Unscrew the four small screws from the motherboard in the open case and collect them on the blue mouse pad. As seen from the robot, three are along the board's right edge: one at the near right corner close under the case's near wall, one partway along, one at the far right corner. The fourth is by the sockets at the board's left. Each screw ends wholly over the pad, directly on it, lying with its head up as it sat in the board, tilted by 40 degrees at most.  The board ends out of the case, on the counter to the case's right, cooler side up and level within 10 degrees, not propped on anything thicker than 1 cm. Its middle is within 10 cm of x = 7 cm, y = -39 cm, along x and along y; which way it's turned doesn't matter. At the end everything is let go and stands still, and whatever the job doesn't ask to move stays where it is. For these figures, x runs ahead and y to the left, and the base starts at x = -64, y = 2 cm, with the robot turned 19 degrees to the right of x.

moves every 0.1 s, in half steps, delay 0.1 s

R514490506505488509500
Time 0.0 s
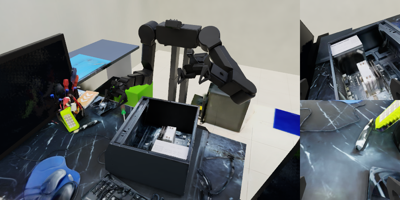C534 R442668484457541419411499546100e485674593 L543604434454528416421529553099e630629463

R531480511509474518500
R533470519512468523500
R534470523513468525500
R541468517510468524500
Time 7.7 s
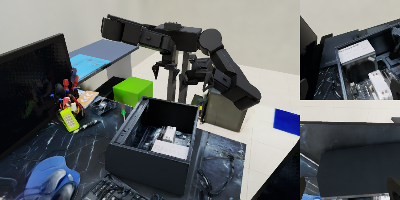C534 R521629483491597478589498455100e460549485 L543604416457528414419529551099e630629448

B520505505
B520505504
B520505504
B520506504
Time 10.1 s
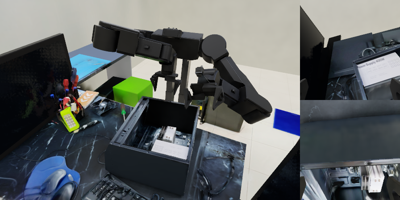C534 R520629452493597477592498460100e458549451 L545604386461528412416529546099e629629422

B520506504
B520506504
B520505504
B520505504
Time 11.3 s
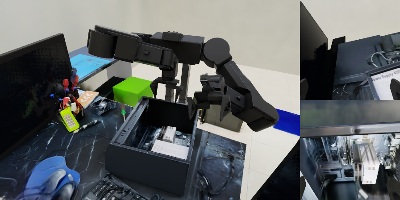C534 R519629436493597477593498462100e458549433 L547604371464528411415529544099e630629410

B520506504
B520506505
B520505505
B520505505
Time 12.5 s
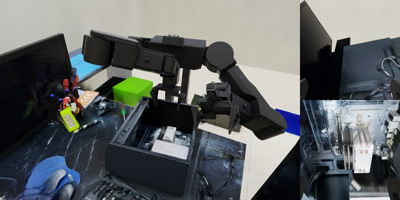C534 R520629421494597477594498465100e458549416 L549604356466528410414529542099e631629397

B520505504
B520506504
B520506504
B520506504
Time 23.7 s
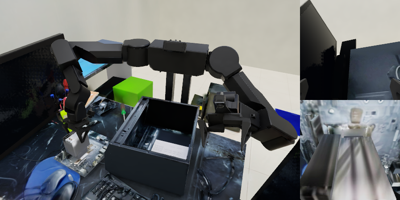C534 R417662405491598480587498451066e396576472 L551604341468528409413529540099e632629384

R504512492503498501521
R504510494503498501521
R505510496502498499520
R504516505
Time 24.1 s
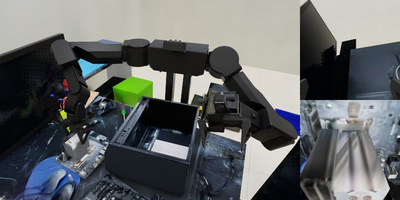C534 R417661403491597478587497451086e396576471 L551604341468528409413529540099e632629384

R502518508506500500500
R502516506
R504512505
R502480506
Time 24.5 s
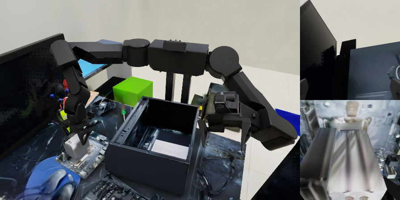C534 R418662403491597479588498452086e396576471 L551604341468528409413529540099e632629384

R499446504
R498402494
R499382496494498502500
R496424501492500502500
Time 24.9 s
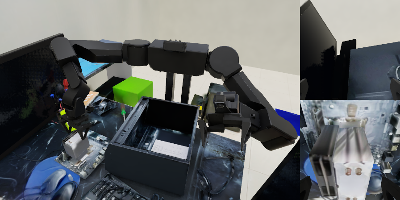C534 R418648404492598484587499452086e396573473 L551604341468528409413529540099e632629384

R497472499492500502500e499504523
R501502510
R499500509
R497496509
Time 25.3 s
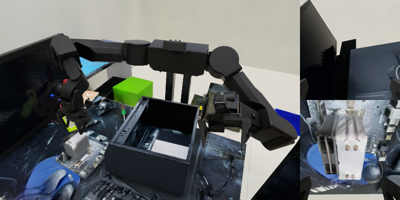C534 R418645403491598481588499452086e396571475 L551604341468528409413529540099e632629384

R496494506
R499496504
R499496498
hold
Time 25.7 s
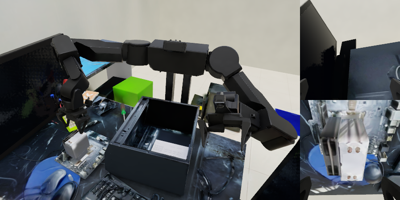C534 R418645404491598481588499452086e396571476 L551604341468528409413529540099e632629384

hold
hold
hold
R528500508494498502465
R559502512487494504465
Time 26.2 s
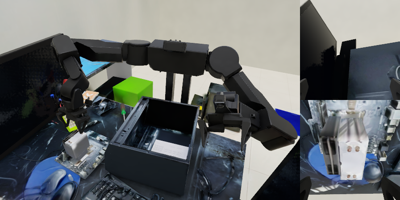C534 R417644403488597477587499450073e396572477 L551604341468528409413529540099e632629384

R576508519490488501479
R580518524492486501464
R580518518489488504467
R575518516492486501480
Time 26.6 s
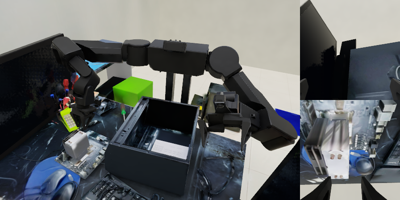C534 R428645407484593466588498452016e396575475 L551604341468528409413529540099e632629384

R574534514499484498500
R563548517501492497500
R558548517505492496500
R549550515503492497500
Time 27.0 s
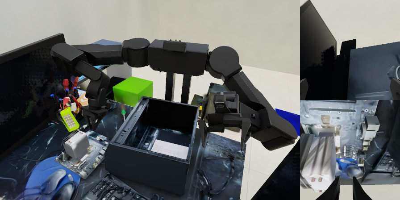C534 R439652410486592464590497456015e396582469 L551604341468528409413529540099e632629384

R542558513
R544568524507496496500
R539568510507496496500e508540460
R527566499503496497500e508530461
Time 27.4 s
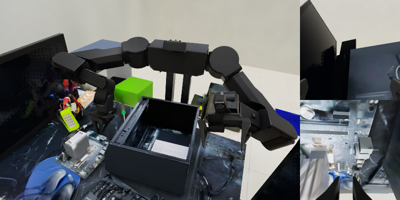C534 R445663412487592463591496458015e396591464 L551604341468528409413529540099e632629384

R515564493
R506558498
R506552498506498498500
R502542493
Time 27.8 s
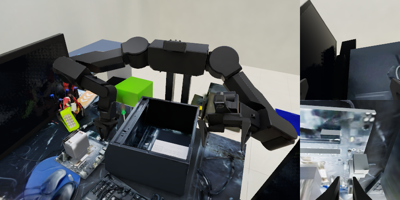C534 R445672411487592463591496458015e397595461 L551604341468528409413529540099e632629384

R501536496
R507532496
R509530495
R508528498e506504475
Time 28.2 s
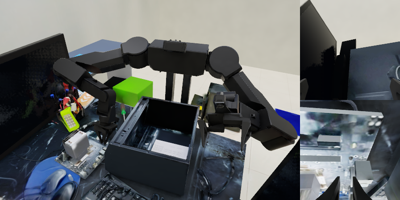C534 R445676410487592463591496458015e397596459 L551604341468528409413529540099e632629384

R508528498e506502475
R504524494
R505516490
R506512494
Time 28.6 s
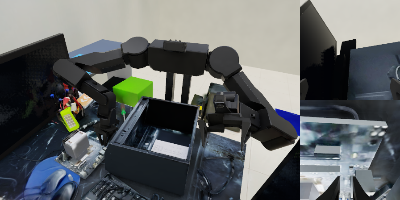C534 R444678410487592464591496458015e398596458 L551604341468528409413529540099e632629384

R508510498
R508510498
R508510498
R505506496
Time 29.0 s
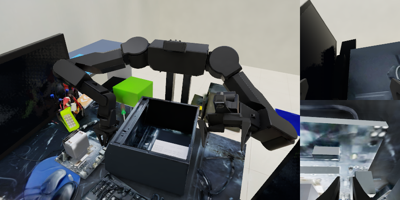C534 R445679410487593464591496458015e398597457 L551604341468528409413529540099e632629384

R504504499
hold
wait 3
R500506500
R501512497502502499500
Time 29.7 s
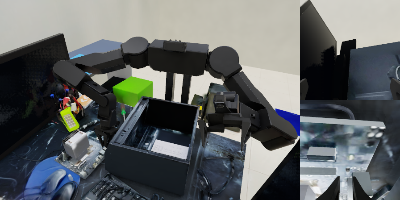C534 R445679410488593464591496459015e398597456 L551604341468528409413529540099e632629384

R501516497
R503514497
R499508498
R499506496
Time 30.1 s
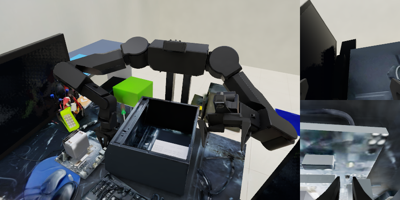C534 R445682409487593465591497458015e399599455 L551604341468528409413529540099e632629384

R499506498
R499504498
R500504500
R500504500
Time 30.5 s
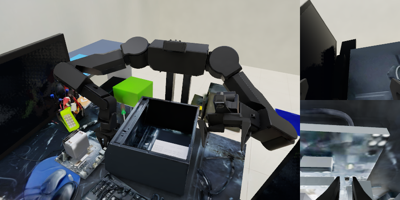C534 R445683409487593465591496458016e399599455 L551604341468528409413529540099e632629384

R500500500
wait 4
R500502500
R500502500500500500494
R500502500500500500494
R500502500500500500493
R502502499500500500495
hold
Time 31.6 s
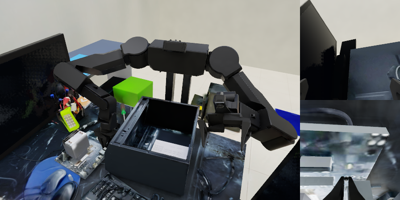C534 R446683409487593465591496458005e399599455 L551604341468528409413529540099e632629384

hold
hold
R500502500500500500504
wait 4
R501500502501484502500
R501500502501468504500
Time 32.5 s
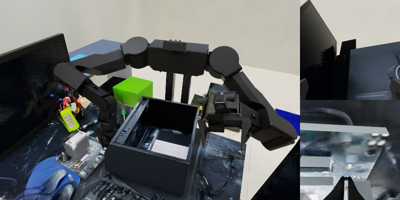C534 R446683408488592464592497462005e399597454 L551604341468528409413529540099e632629384

R497498505503464503500
R494498508503466503500
R494498506501466504500
R494498508502466506500e494482519
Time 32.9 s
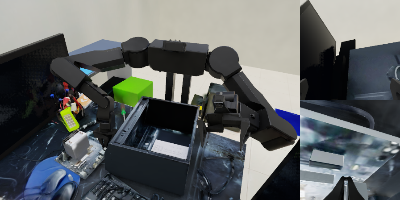C534 R446683408496592462599500488005e398591453 L550604341468528410413529540099e632629383

R494498506502466506500e492490528
R495502510501468502500
R494500506501468504500
R492500507502468506500
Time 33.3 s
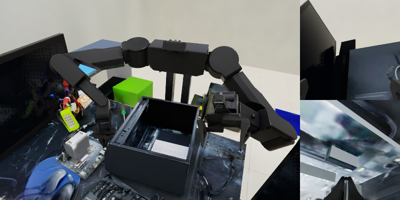C534 R446683408503592462599504515005e398589456 L550604341468528410413529540099e632629384

R492498507500466506500e492498539
R492498507498466507500e491506547
R492500509497472503500
R493498504498470507500
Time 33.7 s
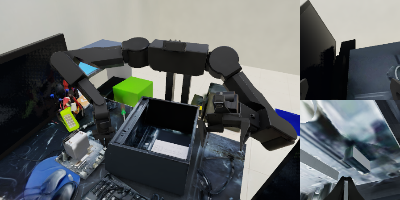C534 R447683409508592462591509542005e397587460 L550604341468528410413529540099e632629384

R491500505498468507500
R491498505496468508500e494504538
R491498505494468508500e492510545
R492502507495472504500
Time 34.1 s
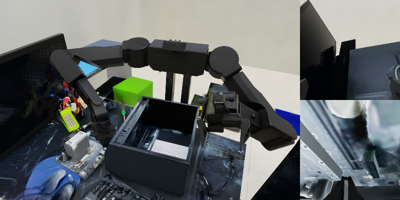C534 R447683409513592462576516564005e396586462 L550604341468528410413529540099e632629384

R491500503496468506500
R491498503496468506500
R489498504497484503500e499486504
R488496502
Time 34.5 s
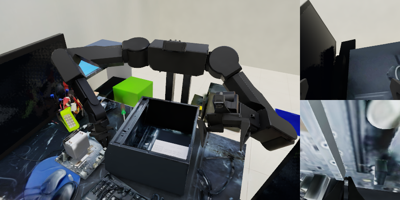C534 R447683409519591462560520577005e396586465 L550604341468528410413529540099e632629384

R491490503
R492482501
R492474501e496502539
R493470498e494504546
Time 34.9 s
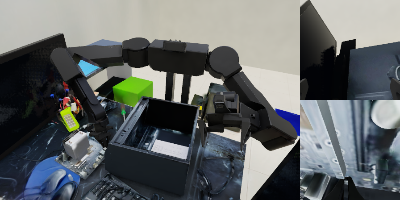C534 R447681409518592464558519579005e396585466 L551604341468528409413529540099e632629384

R492478501497508497500
R496486501
R499488503
R500490506
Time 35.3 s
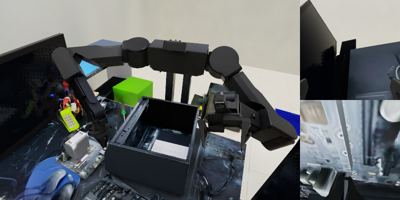C534 R446680408518591463559520578005e395585469 L551604341468528409413529540099e632629384

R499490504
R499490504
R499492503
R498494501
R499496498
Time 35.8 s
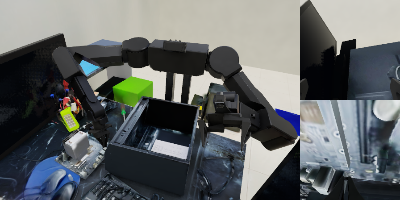C534 R446679409518591463560520577005e395584471 L551604341468528409413529540099e632629384

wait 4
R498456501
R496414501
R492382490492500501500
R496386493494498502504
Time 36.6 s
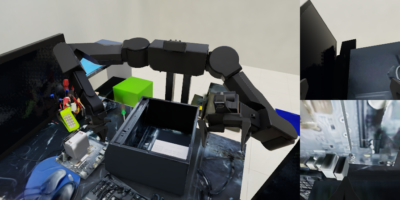C534 R445666410517592464561518577000e395580477 L551604341468528409413529540099e632629384

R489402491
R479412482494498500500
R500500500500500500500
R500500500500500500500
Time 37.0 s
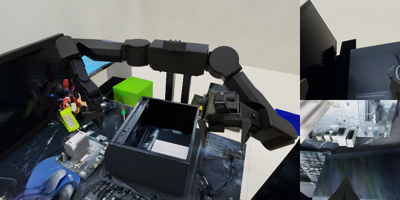C534 R443650407517590460561522576000e396576486 L551604341468528409413529540099e632629384

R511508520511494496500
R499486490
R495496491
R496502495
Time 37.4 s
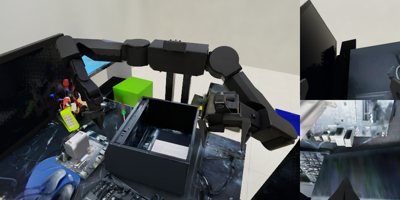C534 R445651411520592466559516579000e396576486 L551604341468528409413529540099e632629384

R496500495
R499508496500516500514
R499516496499532498514
R512524511504532492511
R522530522507530489500
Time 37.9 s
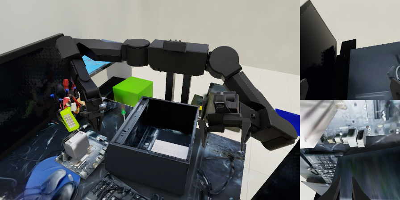C534 R442653408513590459576517562014e396576486 L551604341468528409413529540099e632629384

R516526516506530492500
R520526515506530492500
R521526512506530492500
R527528512505528490500
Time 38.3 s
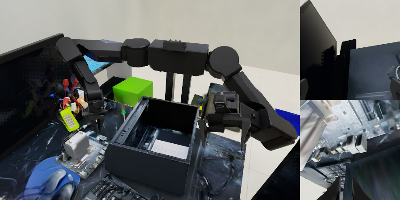C534 R441656409506590458590514541014e396578484 L551604341468528409413529540099e632629384

R528526510505528490500
R525528513506528492500
R526526508504528492500
R528526510505528490500e499536458
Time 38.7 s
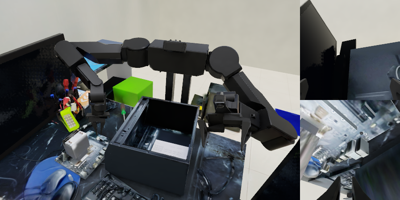C534 R442660410498591458598509516014e395582477 L551604341468528409413529540099e632629384

R528524508503526491500e501540458
R527522504501528491500
R526520502501528491500
R530520501503528489500
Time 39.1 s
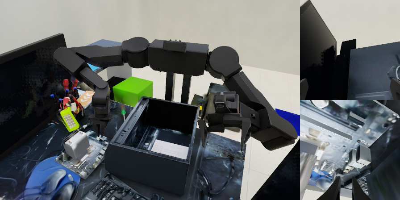C534 R443665412491592461599504487014e395590470 L551604341468528409413529540099e632629384

R523520501503530491500
R522518495499530492500
R525520494499528492500
R523520494501530489500
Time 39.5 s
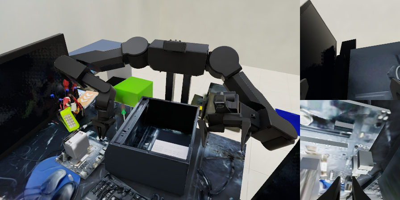C534 R443668412485592464593501464014e397597466 L551604341468528409413529540099e632629384

R520530489499516492500
R513536487
R499540492
R503536495
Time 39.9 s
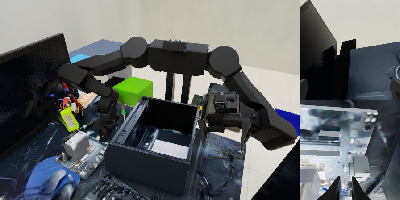C534 R445673411486592464590497458014e398605465 L551604341468528409413529540099e632629384

R507532496
R507528496
R507528496
R506526498
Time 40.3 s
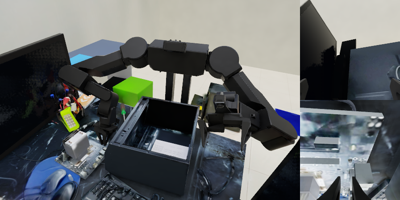C534 R445676410486592464590497457014e398607464 L551604341468528409413529540099e632629384

R506524498
R508524498
R508520499
R508514499
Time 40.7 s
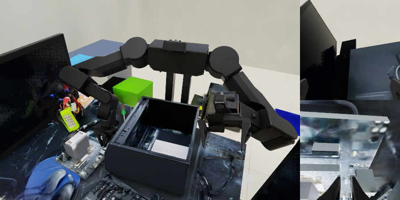C534 R444679409486593465590497457014e399608464 L551604341468528409413529540099e632629384

R509510501
R509510501
R509510501e503500489
R506508500e501498489
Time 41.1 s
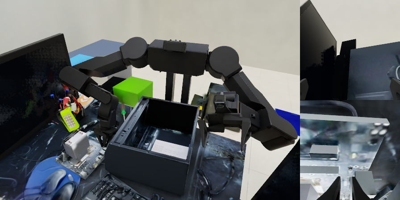C534 R445680409486592464591497458014e399609464 L551604341468528409413529540099e632629384

hold
R499494490
R501496496
R501496496
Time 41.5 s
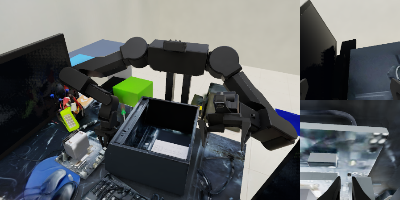C534 R445680410486593465591498458014e399609463 L551604341468528409413529540099e632629384

hold
hold
hold
hold
